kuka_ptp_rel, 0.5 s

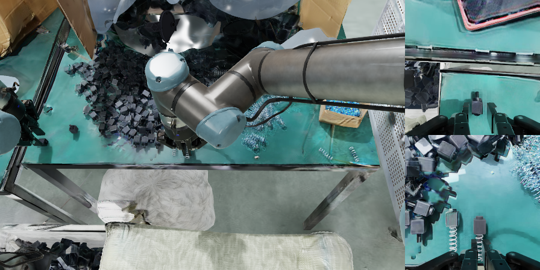R joints 138 -55 92 -127 -90 -132, 345 98 20, 0 0 -100, 0 -100 0, 10. L joints 75 -90 140 -140 -90 71, 372 512 36, 0 0 -100, 100 7 0, 28. Camera -1 -10 716, 49 9 -87, 5 -100 -7

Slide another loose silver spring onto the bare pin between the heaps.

R: PTP_REL {A1 -0.24, A2 0.08, A3 -0.17, A4 0.09, A5 0.00, A6 -0.24}
R: GRIP(0.0)
L: PTP_REL {A1 0.11, A2 0.97, A3 0.35, A4 -1.32, A5 0.00, A6 0.11}
L: GRIP(28.2)
